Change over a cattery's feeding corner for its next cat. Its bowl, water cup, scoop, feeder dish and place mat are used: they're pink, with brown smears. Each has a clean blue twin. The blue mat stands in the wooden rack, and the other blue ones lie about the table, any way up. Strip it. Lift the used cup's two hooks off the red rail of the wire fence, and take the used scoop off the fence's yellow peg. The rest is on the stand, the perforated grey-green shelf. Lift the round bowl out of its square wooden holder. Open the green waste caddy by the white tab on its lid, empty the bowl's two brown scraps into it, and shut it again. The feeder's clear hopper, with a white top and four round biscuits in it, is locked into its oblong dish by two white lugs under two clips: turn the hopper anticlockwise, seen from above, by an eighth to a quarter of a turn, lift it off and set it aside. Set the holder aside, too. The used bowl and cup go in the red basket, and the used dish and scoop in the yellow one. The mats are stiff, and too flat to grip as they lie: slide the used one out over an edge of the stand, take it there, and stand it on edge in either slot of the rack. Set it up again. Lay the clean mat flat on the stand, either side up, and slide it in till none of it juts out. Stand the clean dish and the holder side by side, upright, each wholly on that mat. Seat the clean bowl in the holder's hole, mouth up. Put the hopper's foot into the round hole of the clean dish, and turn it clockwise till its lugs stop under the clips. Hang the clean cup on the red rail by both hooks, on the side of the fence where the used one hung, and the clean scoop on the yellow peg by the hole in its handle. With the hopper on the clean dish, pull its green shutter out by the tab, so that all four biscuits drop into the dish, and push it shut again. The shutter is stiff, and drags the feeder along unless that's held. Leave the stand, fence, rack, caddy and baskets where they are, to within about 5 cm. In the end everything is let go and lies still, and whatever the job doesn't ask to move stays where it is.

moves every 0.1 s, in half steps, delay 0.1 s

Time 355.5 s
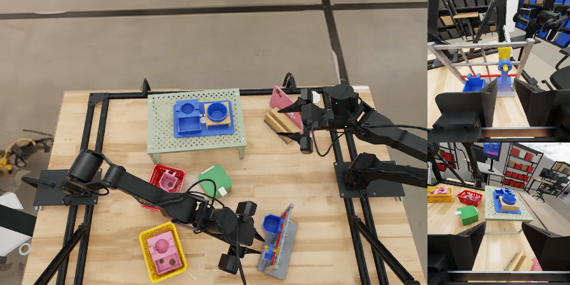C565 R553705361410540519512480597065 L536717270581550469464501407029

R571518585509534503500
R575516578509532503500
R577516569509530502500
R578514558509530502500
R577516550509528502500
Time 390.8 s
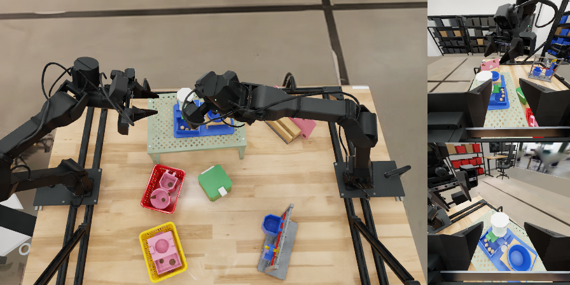C565 R489684372438552559570502572073 L465680362597526500500500400048

R504488499
R504490501501500502506
R506490498501500502506
R508488498
R506488498
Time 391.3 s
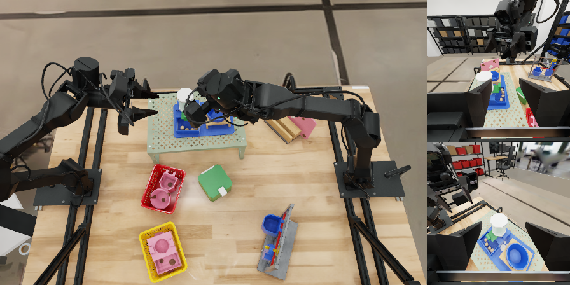C565 R491682371438551559570502572078 L465680362597526500500500400048

R504488499
R504490499
R506490500
R506490498
R505490496
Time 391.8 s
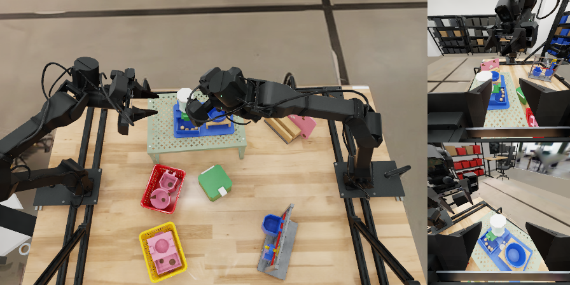C565 R492679371438551559570502572079 L465680362597526500500500400048

R506490498
R506488498
R506488498
R506486500
R504490499
